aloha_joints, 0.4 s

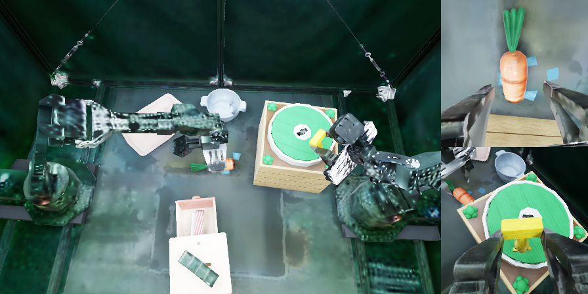R joints 19 -50 47 -52 73 61, 88 -250 282, 59 56 -58, 77 -61 20, 43. L joints 15 30 -10 0 69 -177, 117 -2 74, 1 1 -100, 99 17 1, 59. Camera -232 -27 927, 41 2 -91, 5 -100 1
[0.257, 0.526, -0.170, 0.005, 1.200, -3.087, 0.93, 0.340, -0.880, 0.826, -0.910, 1.272, 1.067, 0.68]

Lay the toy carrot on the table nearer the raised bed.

[0.257, 0.526, -0.170, 0.005, 1.200, -3.087, 0.94, 0.175, -0.851, 0.941, -1.122, 1.109, 1.363, 0.00]
